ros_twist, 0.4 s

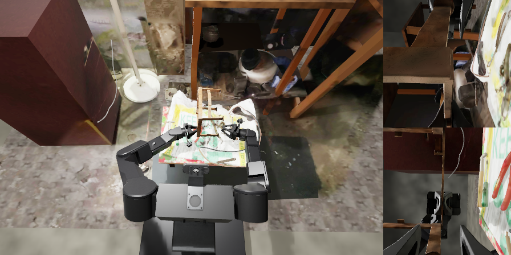R 505 -174 163, 28 96 1, 0 1 -100, 39. L 500 -15 167, 32 -95 0, -1 0 -100, 3. Camera -136 12 1262, 51 1 -86, 3 -100 0

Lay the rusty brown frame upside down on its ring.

right_twist: {linear: {x: 0.009, y: 0.064, z: -0.004}, angular: {x: -0.01, y: 0.00, z: -0.01}}
right_gripper: {position: 0.040}
left_twist: {linear: {x: 0.001, y: -0.001, z: 0.003}, angular: {x: 0.00, y: 0.00, z: 0.00}}
left_gripper: {position: 0.000}
